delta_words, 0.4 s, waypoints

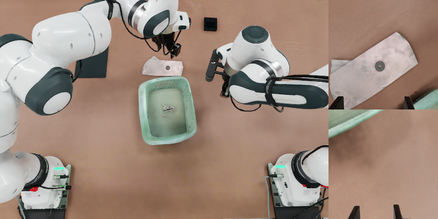R 244 862 406, 0 100 0, 32 1 95, 42. L 4 878 601, 2 100 0, 78 -2 -62, 70. Camera 1035, 0 94 35, 100 1 0

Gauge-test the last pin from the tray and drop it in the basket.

R right 1 near 1 tipaway 0 open 1 L left 13 up 2 near 17 tipnear 1 tipleft 2 close 1
